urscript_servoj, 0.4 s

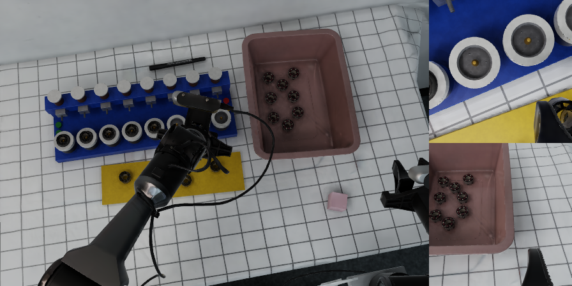R joints -10 32 -32 3 39 -4, 209 -330 234, 82 -12 -56, -13 -99 1, 37. L joints -40 112 -87 8 48 -19, 372 14 110, 33 -16 -93, -45 -89 0, 24. Camera 99 40 953, 29 -6 -95, -21 -98 0
servoj([-0.1753, 0.5598, -0.5581, 0.0557, 0.6747, -0.0626]) # right
rq_move(160) # right
servoj([-0.7037, 1.9555, -1.5269, 0.1382, 0.8444, -0.3364]) # left
rq_move(194) # left

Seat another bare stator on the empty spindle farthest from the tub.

rq_move(159) # right
servoj([-0.5174, 2.0572, -1.6624, 0.0239, 0.8599, -0.0737]) # left
rq_move(220) # left
